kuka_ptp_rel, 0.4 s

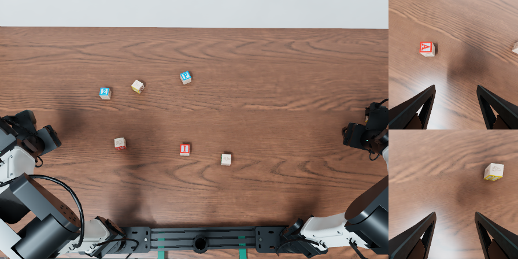R joints -42 96 55 -23 -17 -28, 307 -471 84, 51 -7 -86, -19 -98 -4, 64. L joints 44 92 50 -17 15 14, 291 480 90, 52 18 -84, 43 -90 8, 65. Camera 27 24 892, 34 0 -94, 0 -100 0

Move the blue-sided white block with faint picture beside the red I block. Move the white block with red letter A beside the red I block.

R: PTP_REL {A1 -0.68, A2 10.47, A3 13.59, A4 -6.04, A5 3.04, A6 1.30}
L: PTP_REL {A1 0.96, A2 9.92, A3 12.11, A4 -6.63, A5 -2.74, A6 0.56}
L: GRIP(64.4)
